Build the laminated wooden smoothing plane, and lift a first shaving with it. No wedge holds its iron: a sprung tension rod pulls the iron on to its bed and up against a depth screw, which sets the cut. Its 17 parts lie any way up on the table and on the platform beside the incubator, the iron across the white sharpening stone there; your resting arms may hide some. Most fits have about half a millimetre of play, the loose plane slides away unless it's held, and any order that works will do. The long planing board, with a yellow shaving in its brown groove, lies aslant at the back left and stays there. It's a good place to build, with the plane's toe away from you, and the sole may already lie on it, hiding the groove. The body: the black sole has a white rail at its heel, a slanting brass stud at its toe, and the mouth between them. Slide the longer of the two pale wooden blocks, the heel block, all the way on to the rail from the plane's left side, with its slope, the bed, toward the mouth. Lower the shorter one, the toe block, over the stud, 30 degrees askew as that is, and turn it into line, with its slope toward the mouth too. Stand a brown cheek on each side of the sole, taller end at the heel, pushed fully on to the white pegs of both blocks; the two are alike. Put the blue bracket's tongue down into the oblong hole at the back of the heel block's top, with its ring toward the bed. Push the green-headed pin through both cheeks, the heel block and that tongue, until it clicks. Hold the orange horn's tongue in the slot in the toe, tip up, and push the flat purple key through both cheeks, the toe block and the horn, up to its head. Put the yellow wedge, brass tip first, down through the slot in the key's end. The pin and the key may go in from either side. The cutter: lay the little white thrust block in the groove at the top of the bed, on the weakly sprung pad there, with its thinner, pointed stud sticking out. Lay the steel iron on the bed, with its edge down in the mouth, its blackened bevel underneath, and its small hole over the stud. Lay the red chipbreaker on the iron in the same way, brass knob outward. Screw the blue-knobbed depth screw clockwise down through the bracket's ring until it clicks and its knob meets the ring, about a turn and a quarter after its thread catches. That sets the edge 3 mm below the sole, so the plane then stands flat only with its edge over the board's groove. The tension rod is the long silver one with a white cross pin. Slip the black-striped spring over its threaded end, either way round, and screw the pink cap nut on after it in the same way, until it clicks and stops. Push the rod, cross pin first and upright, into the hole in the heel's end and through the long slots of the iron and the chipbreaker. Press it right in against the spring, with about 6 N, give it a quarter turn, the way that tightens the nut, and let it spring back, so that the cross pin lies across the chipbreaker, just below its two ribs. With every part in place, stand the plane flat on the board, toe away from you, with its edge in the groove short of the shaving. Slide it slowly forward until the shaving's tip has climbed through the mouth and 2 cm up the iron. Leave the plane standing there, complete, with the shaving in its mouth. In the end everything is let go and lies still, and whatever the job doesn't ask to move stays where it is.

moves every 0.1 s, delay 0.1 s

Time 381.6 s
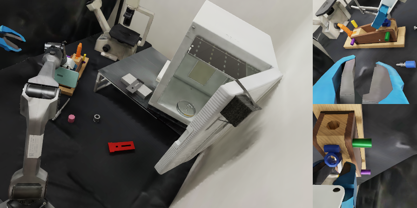C541 R453689476500578563400499502021 L404667461574547548524548415029

R501493500
R501486497
R500477494
R499470491
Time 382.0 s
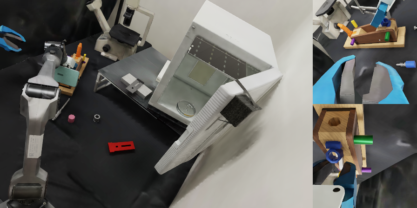C541 R454687475501578563400500502021 L404667461574547548524548415029

R499468490
R498471490
R498482493
R497492496
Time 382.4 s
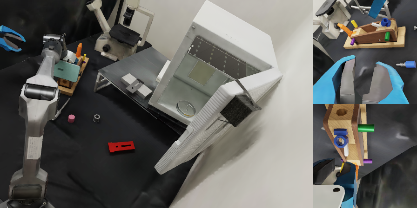C541 R454677473502577564400501502021 L404667461574547548524548415029

R497498498
R497500499
R497499499
R497499499
R497499499
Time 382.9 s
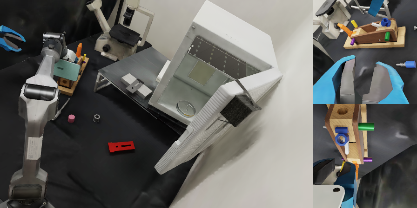C541 R454677472502578563400501502021 L404667461574547548524548415029

hold
hold
hold
hold
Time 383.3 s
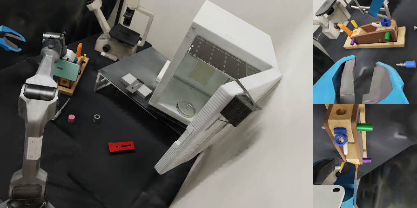C541 R453677472501578563400500502021 L404667461574547548524548415029

hold
R509498498500502500505
R517496497500503500505
R529494493500504500514
R541495490500506500512
R545497489499507500506
